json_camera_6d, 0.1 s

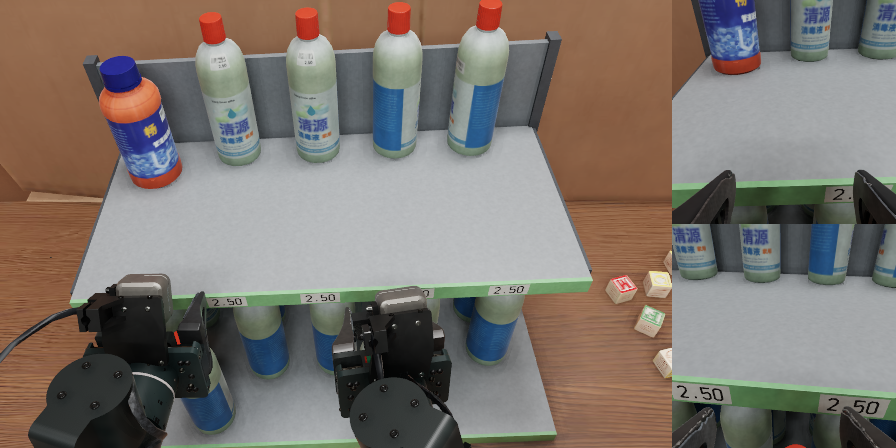R 42 96 589, -13 -62 77, 99 -13 6, 57. L -170 85 592, 1 -61 79, 100 -2 -3, 54. Camera 793, -5 -67 -74
{"right": {"position": [0.042, 0.096, 0.589], "rotation": [-0.064, -0.770, -0.635, 0.989, -0.134, 0.062], "gripper": 0.057}, "left": {"position": [-0.170, 0.085, 0.592], "rotation": [-0.033, -0.789, -0.614, 0.999, -0.017, -0.032], "gripper": 0.054}}

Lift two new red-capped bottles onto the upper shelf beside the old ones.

{"right": {"position": [0.052, 0.162, 0.626], "rotation": [-0.067, -0.782, -0.620, 0.992, -0.118, 0.041], "gripper": 0.067}, "left": {"position": [-0.178, 0.142, 0.612], "rotation": [-0.062, -0.804, -0.591, 0.993, -0.111, 0.047], "gripper": 0.063}}
